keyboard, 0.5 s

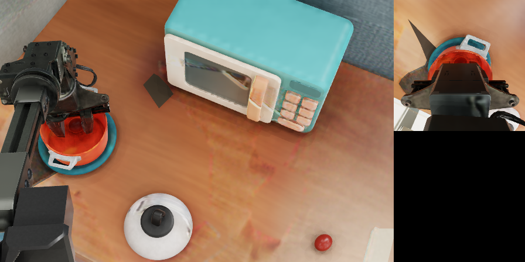R -157 729 337, 0 100 -2, 99 0 15, 25. Camera 768, 0 91 41, 100 0 0

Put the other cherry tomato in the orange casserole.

> d69 r33 s34 e11 z8
